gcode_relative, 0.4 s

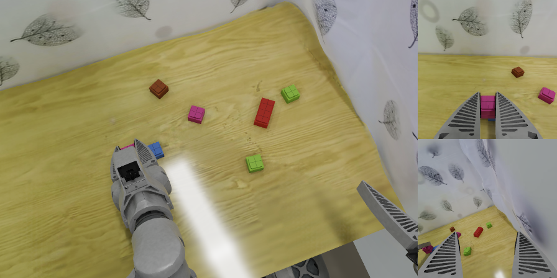R 291 -253 220, 92 1 -39, -13 -94 -32, 119. L 541 154 67, 79 8 -61, 11 -99 0, 31. Camera 234 78 831, 34 -11 -93, -30 -95 0

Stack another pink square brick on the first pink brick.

T1 G91 G1 X0.0 Y0.0 Z0.0 A0.0 B0.0 C0.0 S118.6
T2 G91 G1 X-1.5 Y-0.1 Z-2.6 A0.0 B0.0 C0.0 S0.0
